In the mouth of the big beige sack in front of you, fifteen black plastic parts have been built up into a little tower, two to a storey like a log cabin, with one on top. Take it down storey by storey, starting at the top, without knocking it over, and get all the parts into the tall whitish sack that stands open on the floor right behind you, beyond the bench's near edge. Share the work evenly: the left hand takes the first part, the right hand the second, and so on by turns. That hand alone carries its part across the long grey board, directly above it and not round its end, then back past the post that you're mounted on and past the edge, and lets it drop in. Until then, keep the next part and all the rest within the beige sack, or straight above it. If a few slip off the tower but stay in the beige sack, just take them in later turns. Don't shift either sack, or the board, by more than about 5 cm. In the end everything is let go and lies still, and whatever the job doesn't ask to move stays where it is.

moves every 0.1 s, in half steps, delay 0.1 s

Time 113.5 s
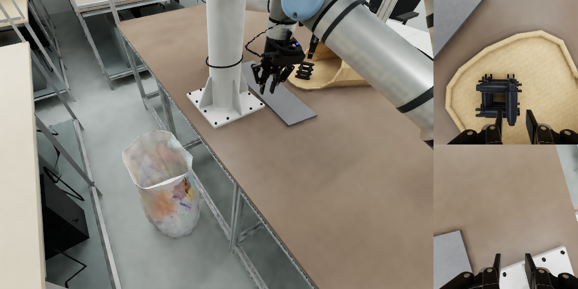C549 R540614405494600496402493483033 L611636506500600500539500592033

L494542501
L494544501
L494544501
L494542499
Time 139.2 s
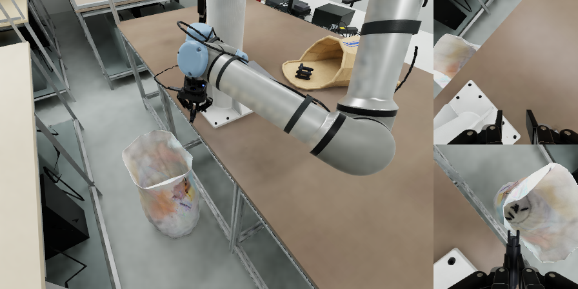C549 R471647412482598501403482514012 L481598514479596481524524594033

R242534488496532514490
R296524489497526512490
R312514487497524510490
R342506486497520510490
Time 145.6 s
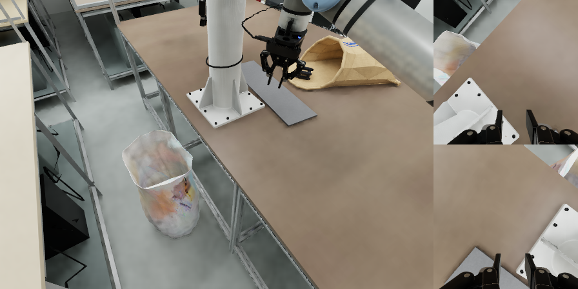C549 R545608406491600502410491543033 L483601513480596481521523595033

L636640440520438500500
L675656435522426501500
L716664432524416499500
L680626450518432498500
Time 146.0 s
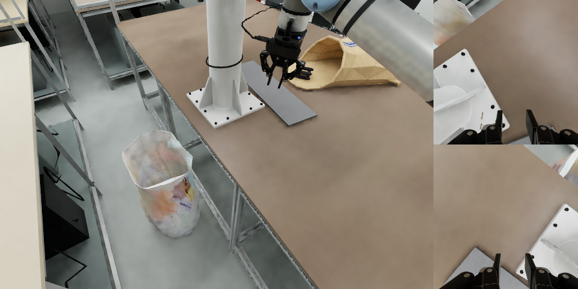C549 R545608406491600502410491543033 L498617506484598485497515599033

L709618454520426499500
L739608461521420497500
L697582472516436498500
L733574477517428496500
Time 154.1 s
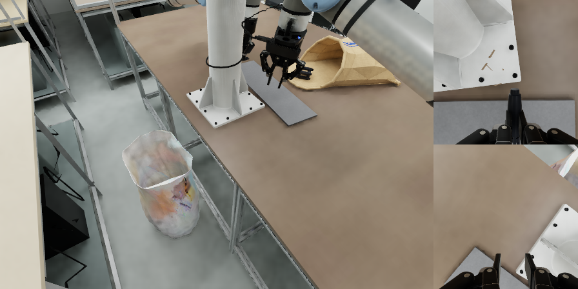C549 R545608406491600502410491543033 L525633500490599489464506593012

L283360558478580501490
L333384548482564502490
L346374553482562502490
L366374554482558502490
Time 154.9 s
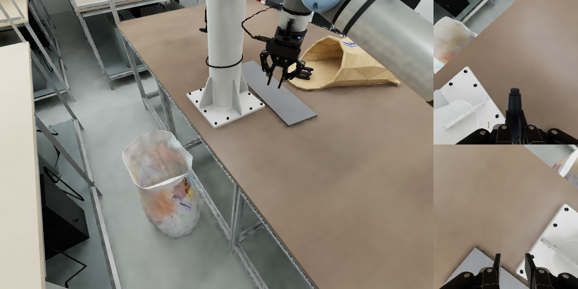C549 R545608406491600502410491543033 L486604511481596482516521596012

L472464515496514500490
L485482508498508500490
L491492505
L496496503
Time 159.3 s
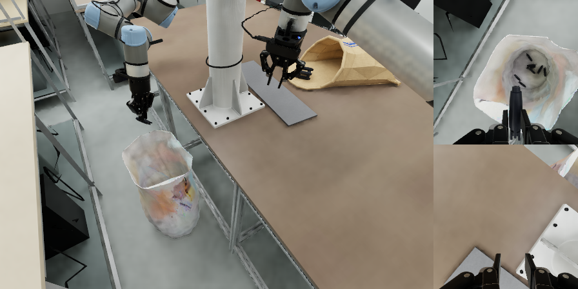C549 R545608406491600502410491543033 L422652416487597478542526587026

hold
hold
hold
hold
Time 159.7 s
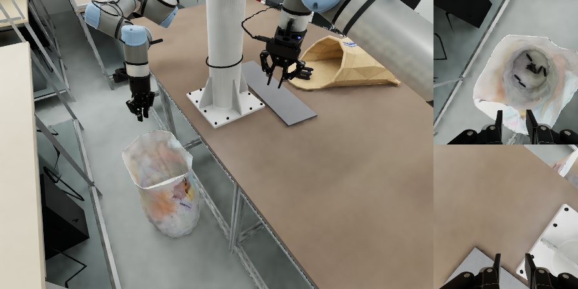C549 R545608406491600502410491543033 L422652416487597478542526587033

hold
L511500507
L538498531502506500500
L580494570502512500500
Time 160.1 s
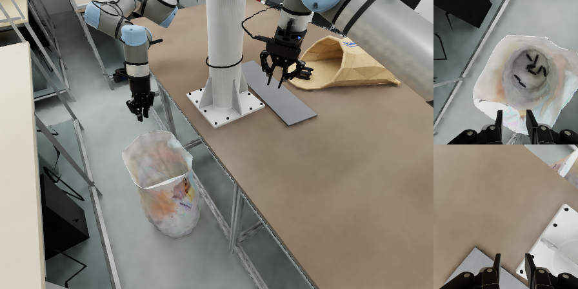C549 R545608406491600502410491543033 L422652416487597478542526587033

L628488619504520499500
L670472670506528499500
L643474647504522499500
L663454682504528500500
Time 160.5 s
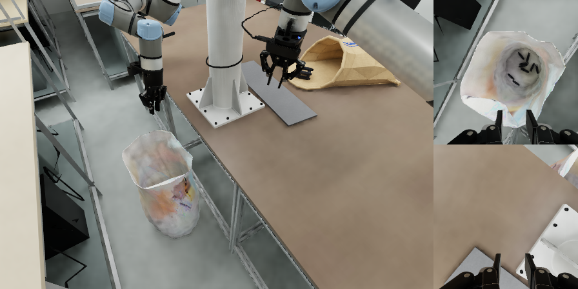C549 R545608406491600502410491543033 L435650428485597480548524584033

L673430713504530500500
L639438677504524500500
L649412712504528500500
L607430659502522500500
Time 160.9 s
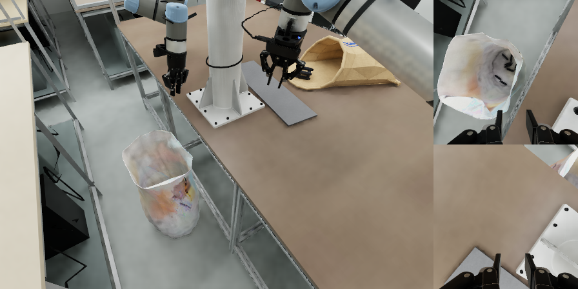C549 R545608406491600502410491543033 L454644451483597484557523579033

L615402692502526502500
L616374718500528502500
L591392679500524502500
L586370696498524502500
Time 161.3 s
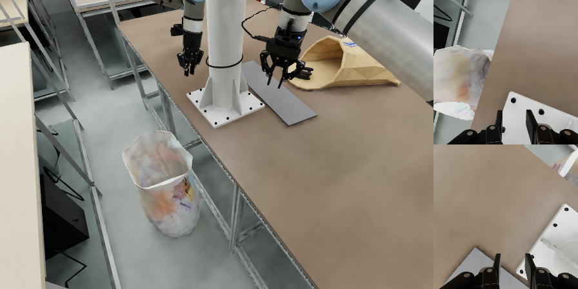C549 R545608406491600502410491543033 L468633473481597486565523573033

L572358694498524502500
L561350693496524501500
L547358673496522501500
L532386635498518502500
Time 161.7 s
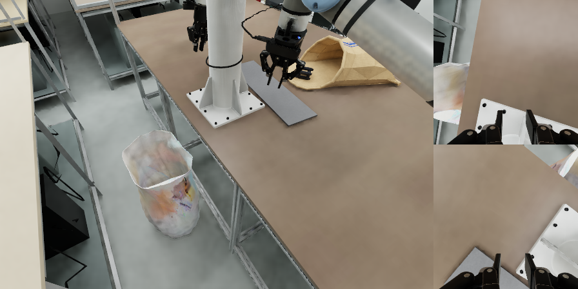C549 R545608406491600502410491543033 L477617496479597487572524565033

L519422589498512502500
L510454552500508502500
L505476527
L502488514
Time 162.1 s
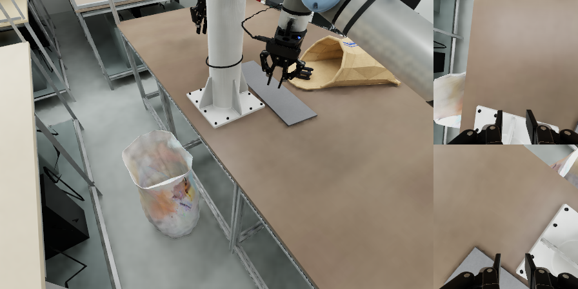C549 R545608406491600502410491543033 L480606509478597488575525561033

L501496506
L501498504
hold
hold
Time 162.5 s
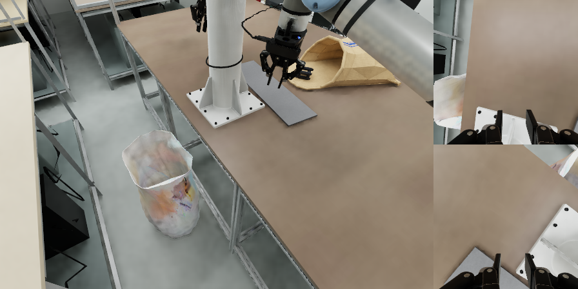C549 R545608406491600502410491543033 L480605510477597488576525560033

R500508504500504498500
R500528516498514498500
R503558537497530496500
R510592568493550493500
R523624604491572491500
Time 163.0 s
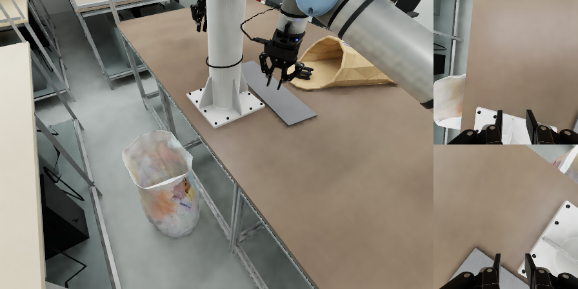C549 R545611408492600502412492548033 L480605510477597488576525560033

R542648646489590491500
R571662690489606491500
R565626661491586493500
R595620693493594493500
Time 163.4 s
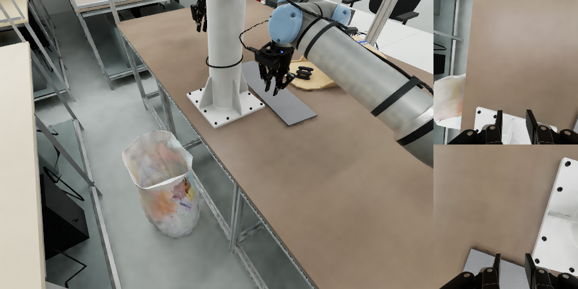C549 R549628423496600500433498574033 L480605510477597488576525560033

R627606724495602493500
R610580683497582494500
R645568714497592494500
R675546731499598496500
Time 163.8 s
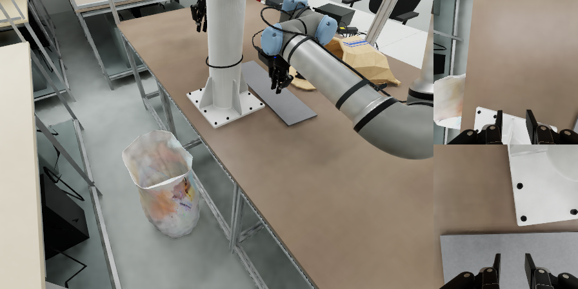C549 R561641446499600498466502594033 L480605510477597488576525560033

R646530688500578496500
R672512701502584498500
R687490701502584498500
R650486656502566498500
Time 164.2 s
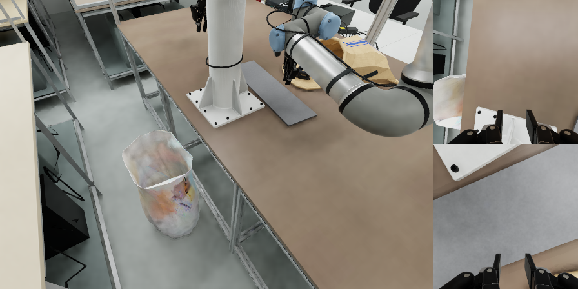C549 R580646470500600498502502600033 L480605510477597488576525560033

R656474653504564499500
R641468630504556500500
R618468605504546500500
R586474573502532500500
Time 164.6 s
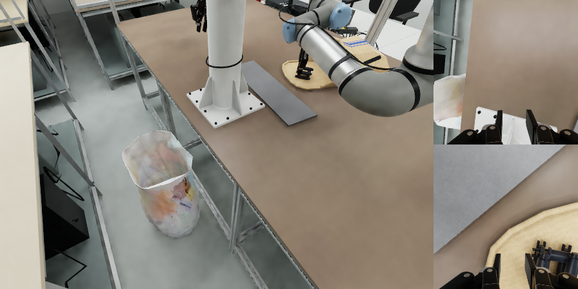C549 R598644489500600499529501596033 L480605510477597488576525560033

R553482545502520500500
R527490524500510500500
R513494512
R505498507
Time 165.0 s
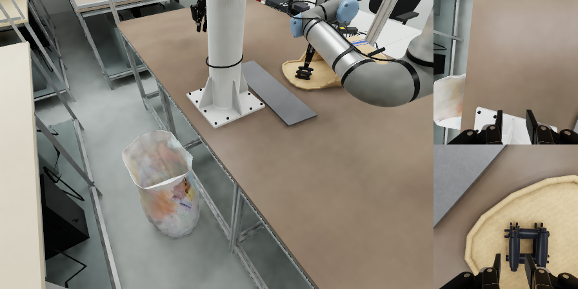C549 R606641496500600500539500592033 L480605510477597488576525560033

R503498504
hold
hold
hold
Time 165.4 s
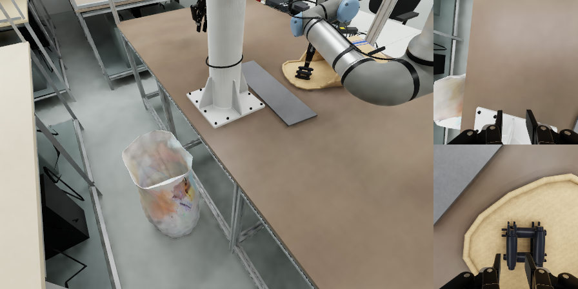C549 R607641496500600500539500592033 L480605510477597488576525560033

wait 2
R500512498
R500524500
R500536500
R498546498
R498540498
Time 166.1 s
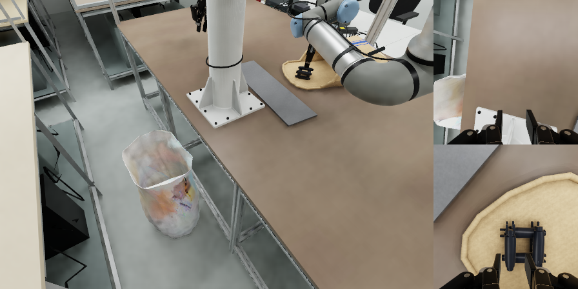C549 R607643497500600500539500592033 L480605510477597488576525560033

R499542496
R499544496
R499542496
R499540496
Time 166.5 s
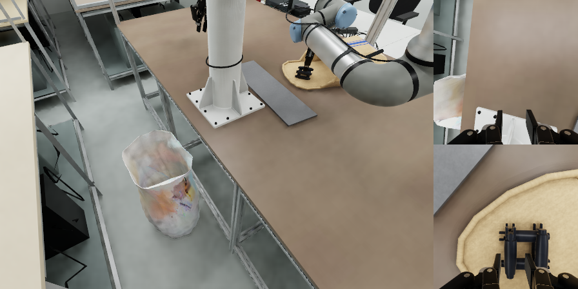C549 R607648497500600500539500592033 L480605510477597488576525560033

R496532498
R496524498
R496518498500502500495
R499512496500502500495
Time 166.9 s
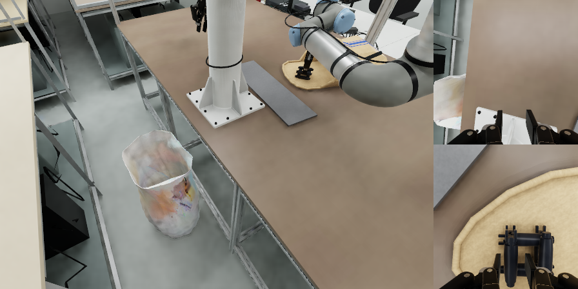C549 R607651497500600500539500592033 L480605510477597488576525560033

R499508496500500500467
R499506496500500500467
R499504496500500500470
R498504498500500500472
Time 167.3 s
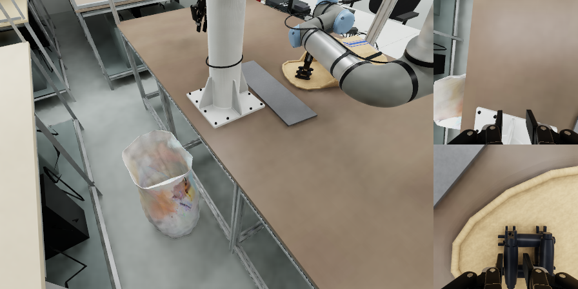C549 R607652497500600500540500592024 L480605510477597488576525560033

R498496498500500500481
R498488498500500500489
R498476498500500500489
R498464498500500500489
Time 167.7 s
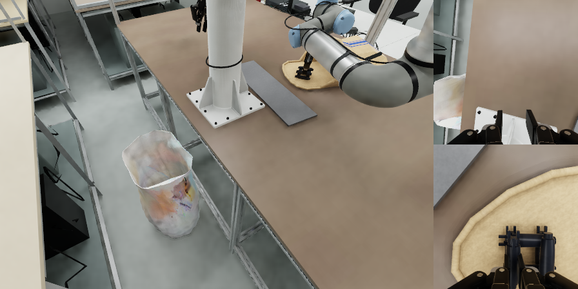C549 R607652496500600500540500592012 L480605510477597488576525560033

R498456500
R502450500
R504448500
R502446502
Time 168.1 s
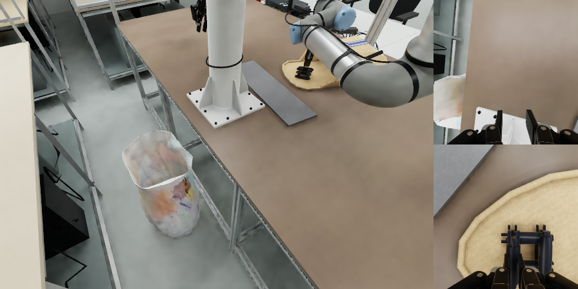C549 R607648496500600500540500592012 L480605510477597488576525560033

R502454502
R501466504
R501476504
R501484504
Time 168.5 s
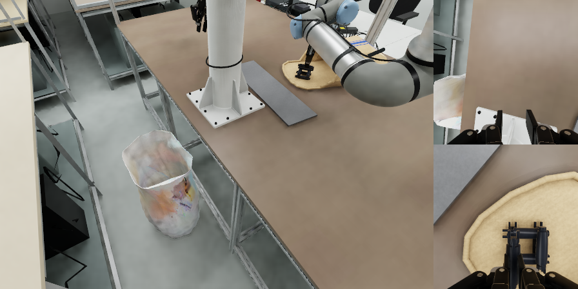C549 R607643496500600500540500592012 L480605510477597488576525560033

R501490504
R501492504
R501494504
R501496504
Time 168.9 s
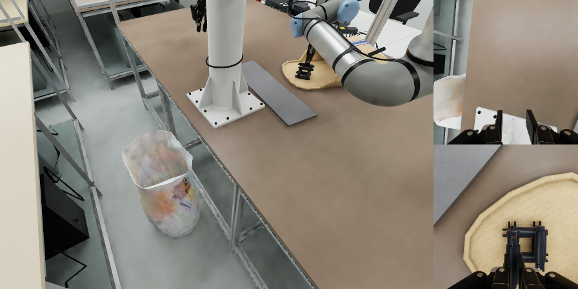C549 R607642496500600500540500592012 L480605510477597488576525560033

hold
hold
hold
hold
